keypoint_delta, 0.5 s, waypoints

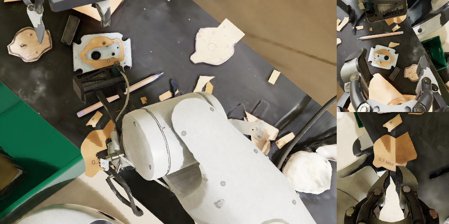R -81 736 87, -37 93 2, 86 33 39, 9. L -135 630 253, 14 75 -65, -94 -10 -32, 81. Camera 774, 0 98 20, 100 0 0

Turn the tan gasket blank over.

R466495505482506433603519561 L500499501504500501496499499
